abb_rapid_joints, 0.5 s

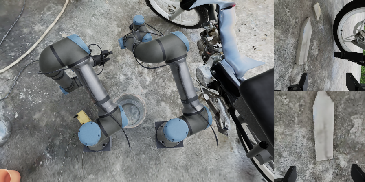R joints -68 -151 -73 -46 91 5, 745 -64 211, 1 0 -100, 28 -96 0, 88. L joints -60 -148 -118 4 29 -11, 622 153 273, 52 -71 -47, 28 -38 88, 64. Camera -118 -3 1587, 32 -3 -95, -4 -100 1
T_ROB_R: MoveAbsJ [-68.2,-151.4,-73.3,-46.1,90.9,5.3], vmax, fine, tool0;
T_ROB_R: g_MoveTo 87.6;
T_ROB_L: MoveAbsJ [-60.3,-147.7,-118.1,4.3,29.3,-10.8], vmax, fine, tool0;
T_ROB_L: g_MoveTo 64.5;

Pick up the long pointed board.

T_ROB_R: MoveAbsJ [-69.1,-165.3,-62.4,-43.5,90.8,4.2], vmax, fine, tool0;
T_ROB_L: MoveAbsJ [-60.3,-147.8,-118.1,4.4,29.3,-10.8], vmax, fine, tool0;
T_ROB_L: g_MoveTo 64.1;
